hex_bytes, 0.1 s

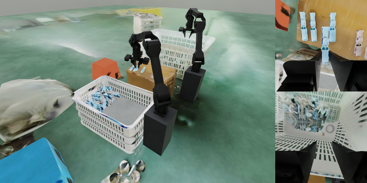R 522 393 1497, 7 98 17, 90 1 -43, 40. L -5 493 997, 2 98 19, 95 4 -32, 15. Camera 841, 0 59 80, 100 0 0

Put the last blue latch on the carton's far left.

80080080080080080088E8CC7F88CB80480A808FFF
